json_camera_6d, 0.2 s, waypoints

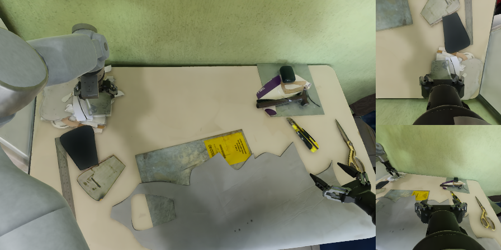R 395 125 774, -40 -48 78, 92 -25 31, 102. L -301 -87 894, -21 30 93, -97 6 -23, 83. Camera 853, 18 -40 -90
{"right": {"position": [0.395, 0.125, 0.774], "rotation": [-0.051, -0.842, -0.538, 0.917, -0.253, 0.310], "gripper": 0.102}, "left": {"position": [-0.301, -0.087, 0.894], "rotation": [0.121, 0.953, -0.277, -0.970, 0.055, -0.235], "gripper": 0.083}}

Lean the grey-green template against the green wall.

{"right": {"position": [0.395, 0.125, 0.774], "rotation": [-0.051, -0.842, -0.537, 0.917, -0.253, 0.310], "gripper": 0.102}, "left": {"position": [-0.295, -0.097, 0.875], "rotation": [0.121, 0.951, -0.283, -0.972, 0.056, -0.227], "gripper": 0.043}}
